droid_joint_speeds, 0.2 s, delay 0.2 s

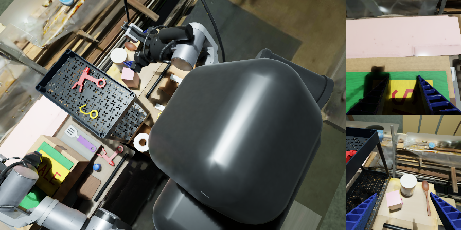R joints -11 -9 -6 -139 -15 87 -92, 438 -217 258, 81 13 -57, 16 -99 0, 103. L joints -41 29 5 -71 25 72 92, 573 337 142, 56 0 -83, -4 -100 -2, 56. Camera 113 25 950, 10 -16 -98, -86 -51 0

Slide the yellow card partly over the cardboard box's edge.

[0.00, 0.00, 0.00, 0.00, 0.00, 0.00, 0.00, 0.00, 0.16, 0.00, 0.02, -0.26, 0.01, 0.09, -0.04, 0.46]
